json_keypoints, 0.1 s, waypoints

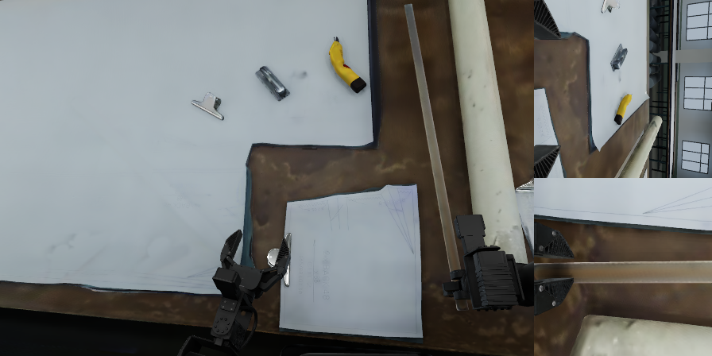R 281 -224 63, 3 0 -100, 8 -100 0, 24. L 377 216 167, 96 -16 -25, -15 -99 4, 108. Camera 151 3 990, 39 24 -89, 10 -97 -22
{"right": {"points": [277.2, -224.5, 182.5, 279.7, -202.6, 62.5, 283.0, -246.3, 62.6]}, "left": {"points": [262.7, 235.4, 196.2, 367.5, 153.1, 169.0, 387.3, 279.5, 164.4]}}

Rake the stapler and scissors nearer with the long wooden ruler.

{"right": {"points": [337.1, -164.6, 205.6, 340.9, -153.0, 85.8, 347.7, -171.8, 85.9]}}
